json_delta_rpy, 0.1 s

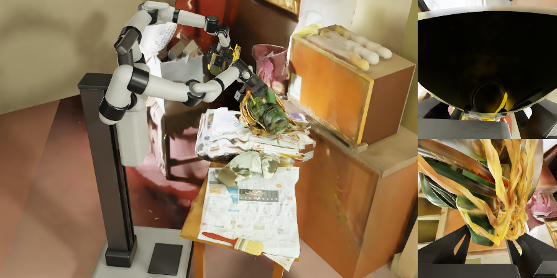R 522 314 288, 55 40 -73, -53 85 7, 60. L 297 444 350, -28 21 -94, -96 3 29, 74. Camera 479 -1534 1276, -9 82 -56, 99 11 0

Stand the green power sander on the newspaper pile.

{"right": {"position": {"x": -2.5, "y": -2.6, "z": 12.7}}, "left": {"grip": 0.37}}
